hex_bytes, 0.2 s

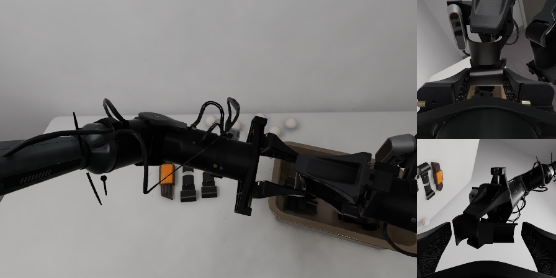R 134 284 180, -86 18 48, -35 -89 -29, 98. L 125 302 190, 96 23 -15, -24 39 -89, 42. Camera 586, -1 75 66, 100 2 0

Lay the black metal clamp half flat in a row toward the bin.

7F27E87B08117ED7F802D7817F47737D37E3805A56
